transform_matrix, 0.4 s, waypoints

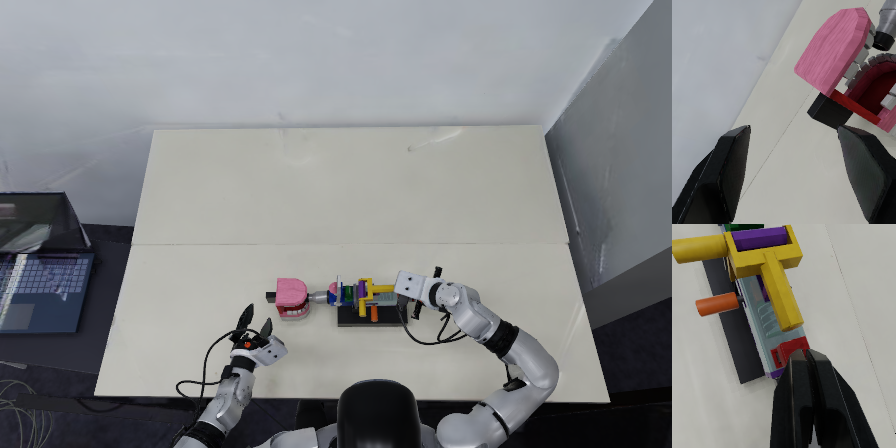R 326 -92 161, 40 50 -77, 91 -31 27, 0. L 273 229 150, 94 -21 -26, -33 -51 -79, 54. Camera -9 57 1138, 45 0 -89, -2 -100 -1
right matrix: 0.109 0.911 0.398 0.326 0.810 -0.313 0.496 -0.092 0.577 0.268 -0.772 0.161; gripper: 0.000
left matrix: -0.039 -0.331 0.943 0.273 -0.831 -0.513 -0.215 0.229 0.555 -0.792 -0.255 0.150; gripper: 0.054

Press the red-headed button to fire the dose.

right matrix: 0.104 0.911 0.398 0.326 0.810 -0.310 0.497 -0.091 0.577 0.271 -0.771 0.150
left matrix: -0.039 -0.332 0.942 0.273 -0.832 -0.512 -0.215 0.229 0.554 -0.792 -0.256 0.150; gripper: 0.055
